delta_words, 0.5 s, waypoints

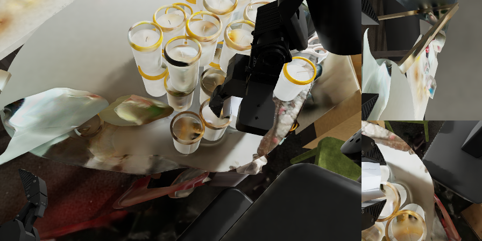R 122 538 249, 0 100 -2, -97 1 23, 60. L -368 513 90, -56 27 79, 82 1 57, 108. Camera 686, 0 92 40, 100 0 0

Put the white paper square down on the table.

R right 17 up 1 near 44 tipnear 5 ccw 31 tipright 1 close 1
